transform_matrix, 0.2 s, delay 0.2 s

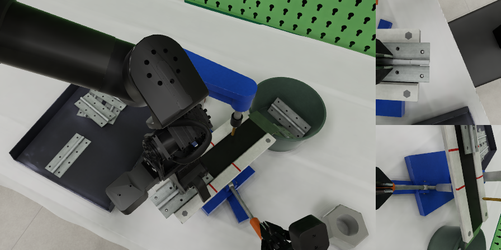R 410 -181 121, 49 59 -64, 77 -64 0, 0. L 400 10 182, 0 -2 -100, 37 93 -2, 7. Camera 216 -96 772, 46 23 -86, 45 -89 0
right matrix: 0.414 0.768 0.489 0.410 0.494 -0.641 0.588 -0.181 0.765 -0.001 -0.644 0.121; gripper: 0.000
left matrix: -0.927 0.374 -0.004 0.400 0.374 0.927 -0.018 0.010 -0.003 -0.018 -1.000 0.182; gripper: 0.007

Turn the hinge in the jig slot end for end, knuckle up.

right matrix: 0.413 0.768 0.490 0.410 0.494 -0.641 0.587 -0.181 0.765 -0.001 -0.644 0.121
left matrix: -0.925 0.381 0.002 0.405 0.381 0.925 -0.001 0.011 -0.002 0.000 -1.000 0.167; gripper: 0.000
